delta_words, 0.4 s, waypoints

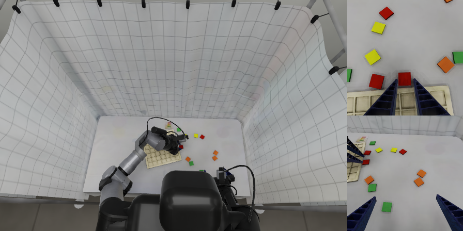R 226 1135 187, -12 56 82, 99 2 13, 103. L 40 1217 346, 58 81 11, 20 -1 -98, 30. Camera 1244, 0 91 42, 100 0 0

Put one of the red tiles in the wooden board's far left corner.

L left 1 down 19 away 2 tipaway 0 close 2
